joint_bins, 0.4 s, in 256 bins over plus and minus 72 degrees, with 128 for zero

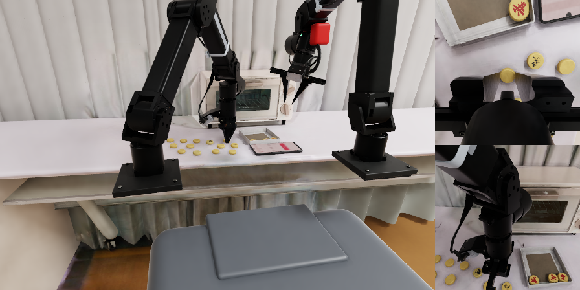R joints 4 98 72 -67 -17 -145, 283 -171 160, -11 27 -96, -52 -83 -17, 22. L joints -36 132 87 -43 -2 -114, 347 15 12, 0 0 -100, -99 16 0, 25. Camera -470 174 352, 91 -14 -40, -15 -99 0

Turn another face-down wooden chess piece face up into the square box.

128 128 128 128 128 128 70 129 123 132 115 133 132 45
